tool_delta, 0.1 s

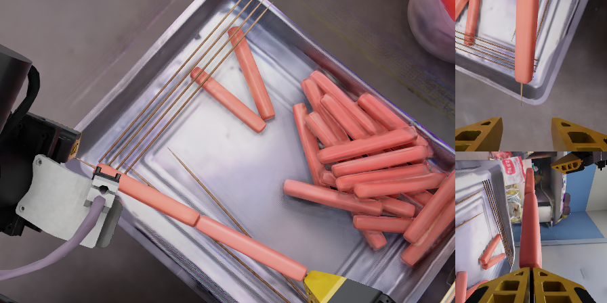R 87 613 28, -74 2 67, 3 -100 6, 1. L -162 565 133, 24 94 23, -36 31 -88, 35. Camera 1001, 0 97 26, 100 0 0

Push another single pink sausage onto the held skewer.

R479522527500477511499 L497510505497505506501
